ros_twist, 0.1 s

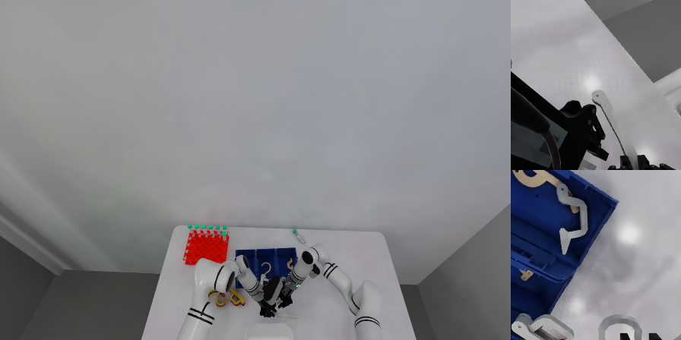R 308 -50 105, -23 36 -90, -84 -54 0, 25. L 269 -25 102, -23 -40 -89, -86 51 -1, 12. Camera -58 28 1317, 68 1 -73, -1 -100 -2

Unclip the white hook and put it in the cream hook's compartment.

right_twist: {linear: {x: -0.006, y: 0.010, z: -0.026}, angular: {x: 0.01, y: -0.04, z: 0.01}}
right_gripper: {position: 0.016}
left_twist: {linear: {x: 0.000, y: 0.000, z: 0.000}, angular: {x: 0.00, y: 0.00, z: 0.00}}
left_gripper: {position: 0.000}
